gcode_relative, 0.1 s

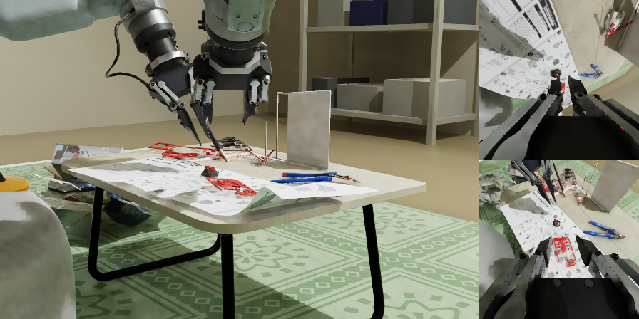R 383 -128 104, 36 66 -66, 88 -48 0, 42. L 425 7 59, 15 -55 -82, 89 -29 35, 13. Camera -53 -805 198, 55 82 -18, 83 -56 0

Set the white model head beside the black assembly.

T1 G91 G1 X-7.6 Y-24.4 Z6.7 A-0.1 B0.0 C-1.5 S41.7
T2 G91 G1 X4.4 Y0.6 Z5.4 A2.5 B-4.5 C-3.6 S23.5
